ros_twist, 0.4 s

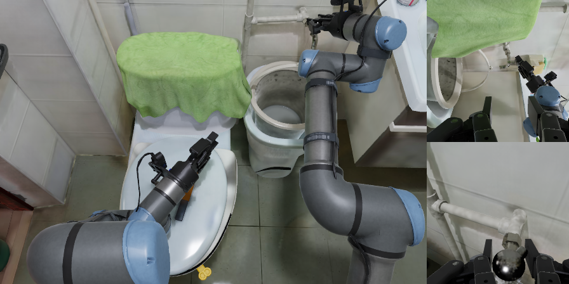R 973 -357 760, 76 38 -53, 45 -89 0, 37. L 568 -38 680, 82 -58 0, -1 0 100, 40. Camera 113 -49 1523, 47 1 -88, 2 -100 0

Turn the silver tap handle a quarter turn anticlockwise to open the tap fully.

right_twist: {linear: {x: -0.001, y: 0.000, z: 0.000}, angular: {x: 0.00, y: 0.00, z: 0.01}}
right_gripper: {position: 0.060}
left_twist: {linear: {x: 0.000, y: 0.000, z: 0.000}, angular: {x: 0.00, y: 0.00, z: 0.00}}
left_gripper: {position: 0.040}
